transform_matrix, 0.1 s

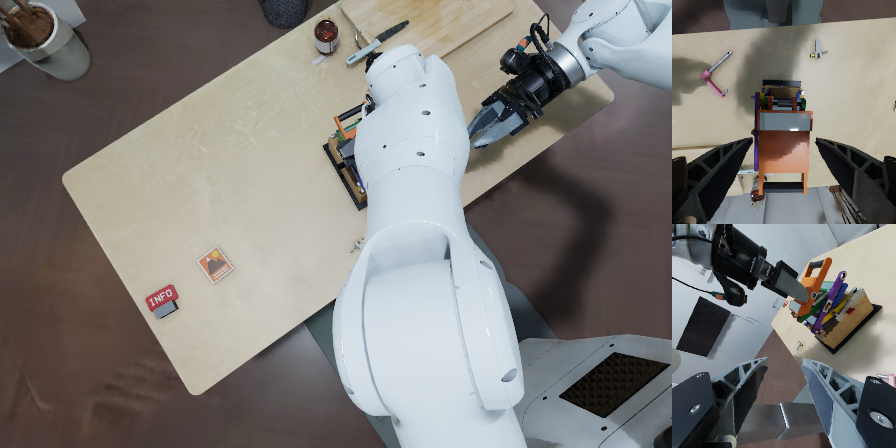R 402 -142 228, -7 90 -43, 56 -33 -76, 39. L 496 15 194, 14 2 -99, 2 100 3, 77. Camera 304 207 903, 14 -9 -99, -52 -85 0
right matrix: 0.827 0.559 -0.067 0.402 0.293 -0.327 0.898 -0.142 0.480 -0.762 -0.434 0.228; gripper: 0.039
left matrix: -0.990 0.018 0.141 0.496 0.022 0.999 0.023 0.015 -0.141 0.026 -0.990 0.194; gripper: 0.077

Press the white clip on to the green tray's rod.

right matrix: 0.743 0.657 -0.127 0.396 0.406 -0.292 0.866 -0.130 0.532 -0.695 -0.483 0.221; gripper: 0.040
left matrix: -0.983 0.063 0.171 0.495 0.049 0.995 -0.084 0.033 -0.176 -0.074 -0.982 0.221; gripper: 0.078
